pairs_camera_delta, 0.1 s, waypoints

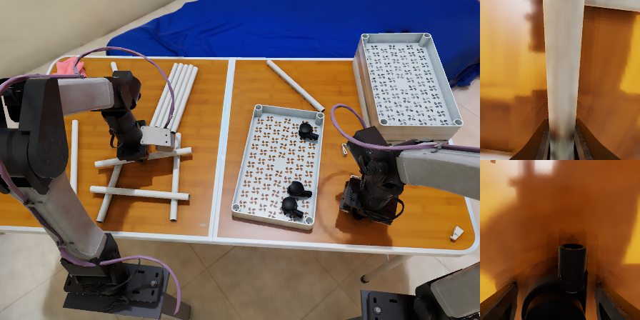R 279 122 740, 5 50 86, 93 30 -22, 56. L -254 -7 828, 4 52 85, 15 84 -52, 15. Camera 731, -5 -50 -87

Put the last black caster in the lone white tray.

R: position x=+0 y=-1 z=+0 rotation rx=-0.1 ry=-0.1 rz=-0.2 grip=-10 | L: position x=+17 y=-24 z=-40 rotation rx=+0.7 ry=+0.1 rz=+0.3 grip=-15
